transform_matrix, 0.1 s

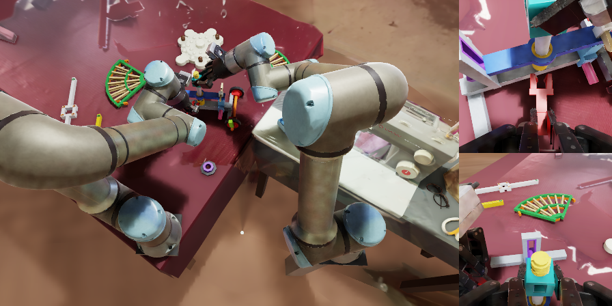R 532 193 181, 17 74 -65, 98 -22 1, 33. L 446 231 98, 29 -13 -95, -38 -92 1, 14. Camera -198 44 975, 47 3 -88, 3 -100 -1
right matrix: 0.136 0.977 0.167 0.532 0.638 -0.215 0.739 0.193 0.758 0.006 -0.653 0.181; gripper: 0.033
left matrix: 0.876 -0.385 0.291 0.446 -0.363 -0.923 -0.127 0.231 0.318 0.006 -0.948 0.098; gripper: 0.014

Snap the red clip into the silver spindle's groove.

right gripper: 0.000
left matrix: 0.876 -0.384 0.291 0.448 -0.363 -0.923 -0.127 0.230 0.318 0.006 -0.948 0.098; gripper: 0.000
